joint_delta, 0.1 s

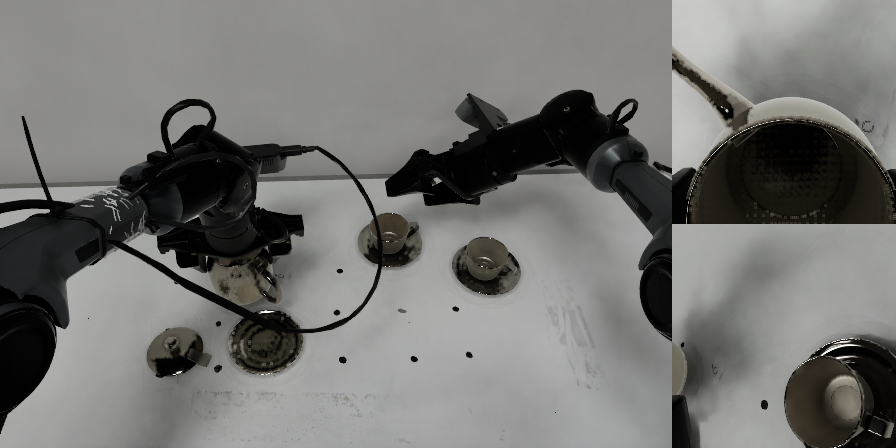R joints 6 149 -130 54 62 -34, 560 -103 106, 26 74 -62, 42 -66 -62, 85. L joints -25 128 -103 16 54 -42, 477 126 81, 30 8 -95, 15 -99 -3, 80. Camera 16 3 620, 69 0 -72, -2 -100 -2

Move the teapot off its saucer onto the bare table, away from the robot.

R534491479367513404499 L559589315443560663459
